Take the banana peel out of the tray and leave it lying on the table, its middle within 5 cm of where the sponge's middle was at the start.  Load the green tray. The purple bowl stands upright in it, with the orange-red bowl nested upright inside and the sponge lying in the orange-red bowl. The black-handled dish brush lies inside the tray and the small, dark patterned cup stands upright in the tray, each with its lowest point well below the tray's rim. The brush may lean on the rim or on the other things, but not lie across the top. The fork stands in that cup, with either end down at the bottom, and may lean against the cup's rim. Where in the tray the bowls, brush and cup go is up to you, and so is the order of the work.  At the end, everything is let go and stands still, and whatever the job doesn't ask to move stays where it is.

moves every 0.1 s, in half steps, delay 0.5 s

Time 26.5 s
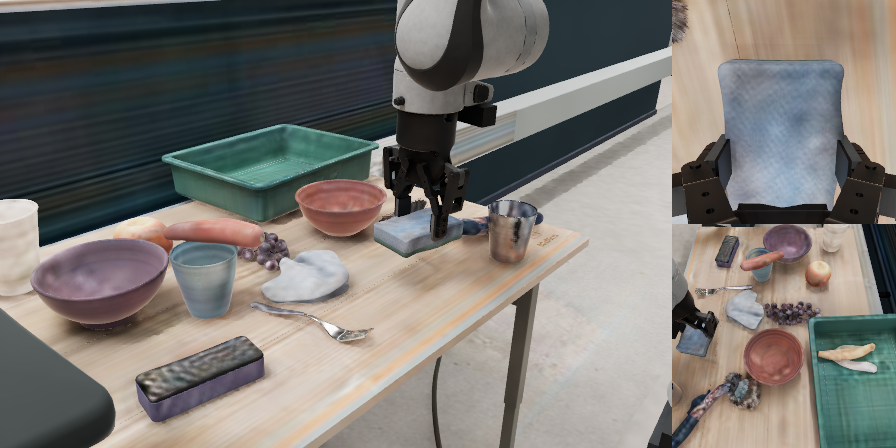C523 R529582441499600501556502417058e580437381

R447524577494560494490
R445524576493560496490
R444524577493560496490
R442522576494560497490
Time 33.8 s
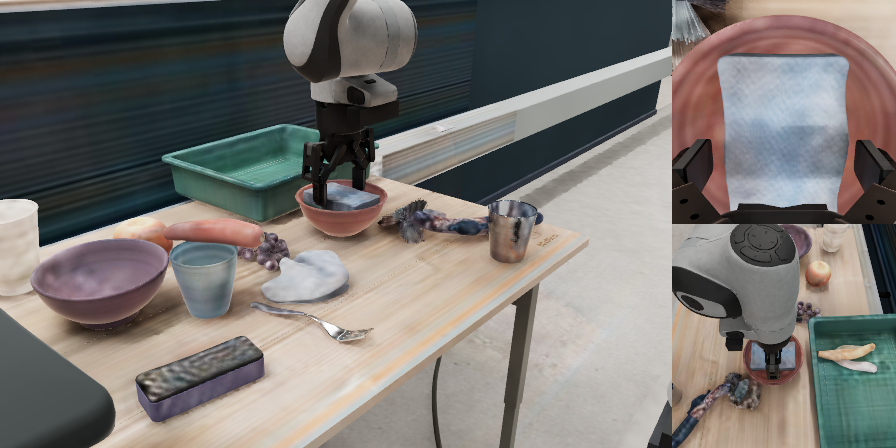C523 R503590483501600501432501427084e555458404

R500472497
R500446497
R501412496
R504386496
R489388508497502500500
R473404521497504500500
R453438538496506501490
R439470549494508503490
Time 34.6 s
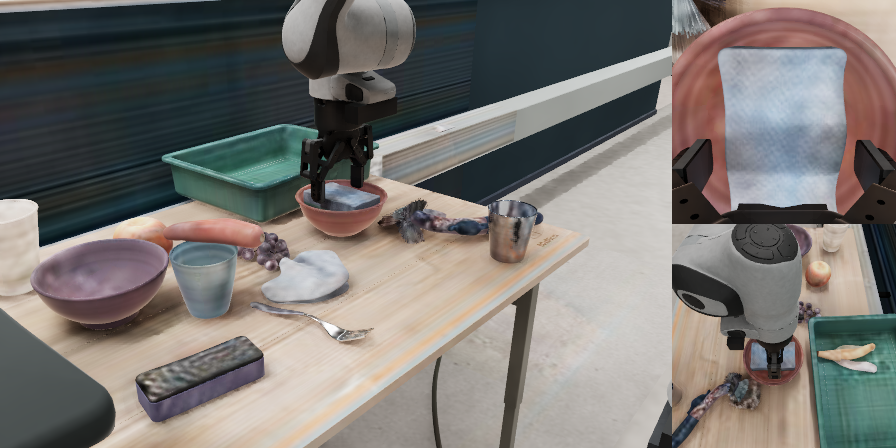C523 R502588484500600501432500427084e556457404

R430494557491512503492
R424510565491512503494
R420516570491514503494
R420516570493514501494
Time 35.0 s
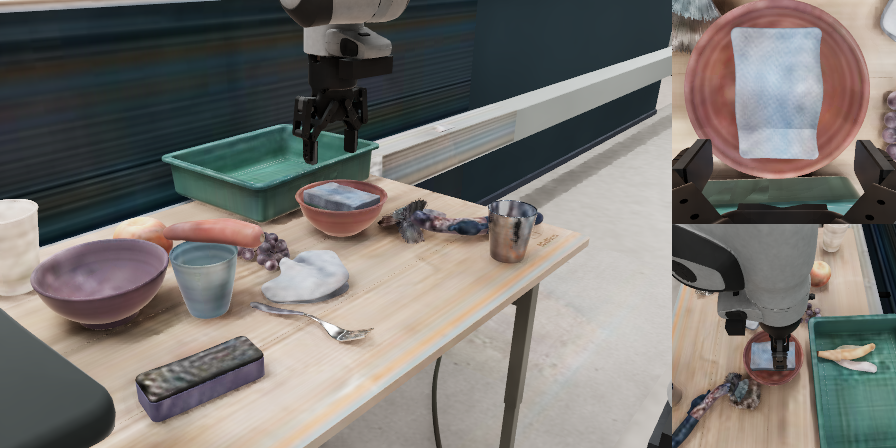C523 R499573486498600499432498427084e559453401

R440512553494512500500
R446514547496510501500
R453514540496510501500
R457512536496510501500
